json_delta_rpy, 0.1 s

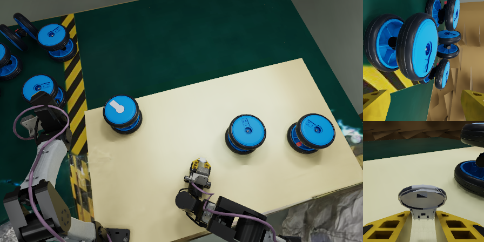R 288 -45 42, 98 -20 -8, -20 -98 2, 22. L 452 537 171, 64 63 -44, 32 30 90, 67. Camera 109 26 956, 35 2 -93, 5 -100 0

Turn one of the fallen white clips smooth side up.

{"right": {"grip": 0.22}, "left": {"grip": 0.73}}
